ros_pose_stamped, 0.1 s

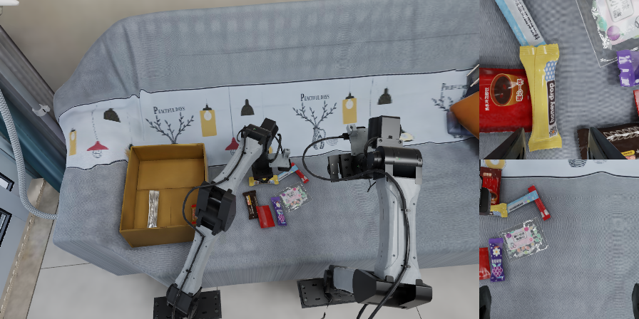R 273 -271 303, 48 1 -88, 2 -100 -1, 98. L 396 -68 78, -3 -17 -99, -100 3 3, 44. Camera -89 48 985, 53 -3 -85, -10 -99 -3
right_pose: {position: {x: 0.2731, y: -0.2711, z: 0.3033}, orientation: {x: -0.969, y: -0.007, z: -0.245, w: 0.006}}
right_gripper: {position: 0.0982}
left_pose: {position: {x: 0.3955, y: -0.0677, z: 0.0776}, orientation: {x: 0.696, y: -0.713, z: 0.048, w: 0.069}}
left_gripper: {position: 0.0441}

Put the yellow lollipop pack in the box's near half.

right_pose: {position: {x: 0.2730, y: -0.2711, z: 0.3034}, orientation: {x: -0.969, y: -0.007, z: -0.246, w: 0.006}}
left_pose: {position: {x: 0.4034, y: -0.0696, z: 0.0610}, orientation: {x: 0.696, y: -0.715, z: 0.047, w: 0.051}}
left_gripper: {position: 0.0436}
